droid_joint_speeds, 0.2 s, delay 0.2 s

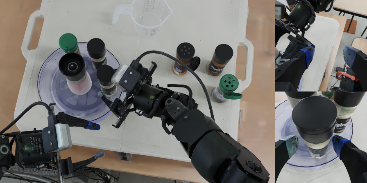R joints 36 12 -72 41 25 26 16, 323 68 78, 33 84 -44, 93 -37 -1, 52. L joints -7 -61 65 98 -24 -14 -26, 177 52 160, 33 -88 -33, -94 -34 -2, 47. Camera 58 -42 911, 29 5 -96, 16 -99 0

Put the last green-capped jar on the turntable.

[-0.13, 0.57, 0.07, 0.71, 0.12, 0.02, -0.13, 0.44, 0.23, 0.55, 0.02, -0.29, 0.03, 0.58, -0.23, 1.00]
